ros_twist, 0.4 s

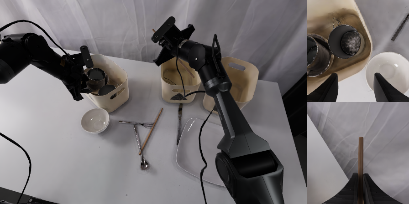R 584 32 297, 72 58 -37, 69 -57 45, 5. L 399 265 214, 35 -14 -93, -80 -56 -22, 41. Camera 83 -45 641, 56 13 -82, 22 -98 0

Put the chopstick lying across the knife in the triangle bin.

right_twist: {linear: {x: 0.139, y: -0.076, z: -0.190}, angular: {x: 0.62, y: 0.38, z: -0.45}}
right_gripper: {position: 0.000}
left_twist: {linear: {x: 0.000, y: 0.000, z: 0.000}, angular: {x: 0.00, y: 0.00, z: 0.00}}
left_gripper: {position: 0.042}
